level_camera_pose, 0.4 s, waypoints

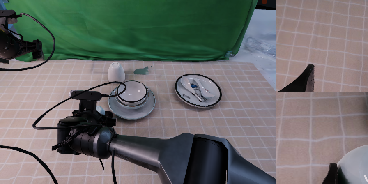R -120 476 329, 2 72 70, 100 0 -3, 66. L -342 326 438, -9 82 57, 99 -1 17, 97. Camera 518, 2 73 68, 100 -3 0
R470619332502572570600500497066 L415582360491582557599499517097

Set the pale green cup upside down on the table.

R470619333501571571600500499025 L415582360491582557599499517099
